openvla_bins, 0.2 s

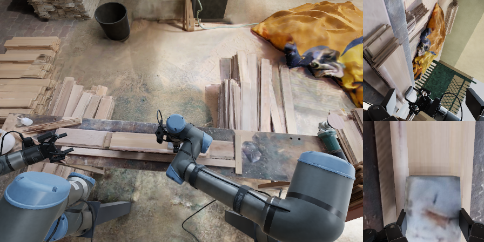R -22 126 958, 0 39 92, 7 -92 38, 65. L -526 98 825, 78 -33 53, 3 -83 -56, 87. Camera 1013, 0 -38 -92

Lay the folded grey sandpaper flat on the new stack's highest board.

128 129 130 128 128 128 71 128 128 128 128 128 128 255
